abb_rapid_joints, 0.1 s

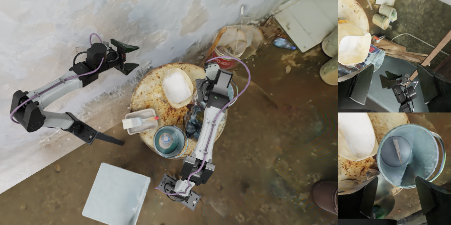R joints 12 114 109 -52 -10 -26, 469 -196 278, 50 28 -82, 62 -78 11, 74. L joints -10 81 56 -1 6 -102, 426 180 328, 85 -26 -45, 49 13 86, 87. Camera 113 -195 1194, 19 12 -98, 51 -86 -1
T_ROB_R: MoveAbsJ [11.8,113.6,108.6,-51.5,-9.9,-25.6], vmax, fine, tool0;
T_ROB_R: g_MoveTo 74.3;
T_ROB_L: MoveAbsJ [-10.2,80.9,55.6,-1.4,6.3,-102.2], vmax, fine, tool0;
T_ROB_L: g_MoveTo 86.6;

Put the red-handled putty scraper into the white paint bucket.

T_ROB_R: MoveAbsJ [13.1,104.9,102.4,-43.5,-6.2,-16.0], vmax, fine, tool0;
T_ROB_R: g_MoveTo 87.0;
T_ROB_L: g_MoveTo 87.0;
